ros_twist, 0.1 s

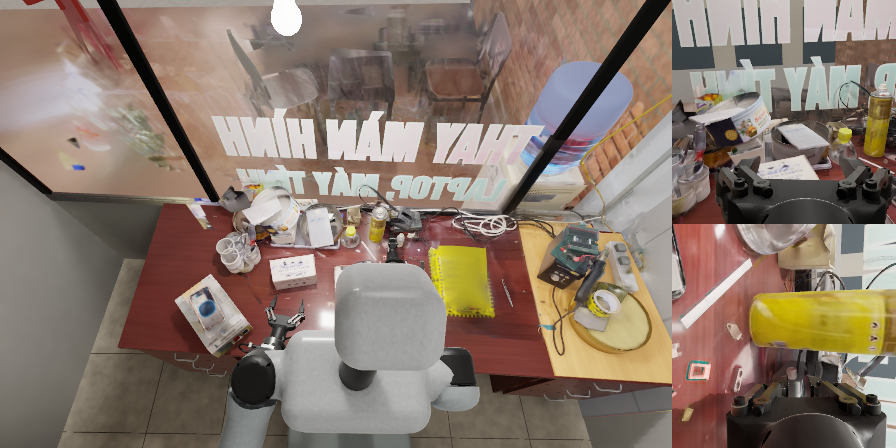R 658 -184 42, 94 -6 -34, 34 2 94, 21. L 297 211 239, 95 -16 -26, -17 -99 -1, 89. Camera -120 22 1423, 52 3 -86, 2 -100 -2

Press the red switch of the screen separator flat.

right_twist: {linear: {x: -0.113, y: -0.009, z: 0.146}, angular: {x: 0.00, y: 0.00, z: 0.00}}
right_gripper: {position: 0.061}
left_twist: {linear: {x: 0.000, y: 0.000, z: 0.000}, angular: {x: 0.00, y: 0.00, z: 0.00}}
left_gripper: {position: 0.089}
